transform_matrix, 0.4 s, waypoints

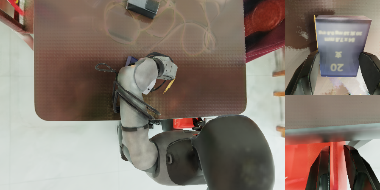R 70 -204 -54, 71 3 -71, -1 -100 -6, 16. L 274 119 37, 16 54 -82, 21 80 57, 50. Camera 133 227 728, 5 -20 -98, 2 -98 20
right matrix: 0.708 -0.011 0.706 0.070 -0.049 -0.998 0.034 -0.204 0.704 -0.059 -0.707 -0.054; gripper: 0.016
left matrix: -0.964 0.209 0.162 0.274 0.264 0.797 0.544 0.119 -0.016 0.567 -0.824 0.037; gripper: 0.050

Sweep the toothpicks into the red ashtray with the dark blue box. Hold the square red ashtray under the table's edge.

right gripper: 0.002
left matrix: -0.971 0.203 0.125 0.257 0.238 0.811 0.535 0.073 0.007 0.549 -0.836 0.034; gripper: 0.039
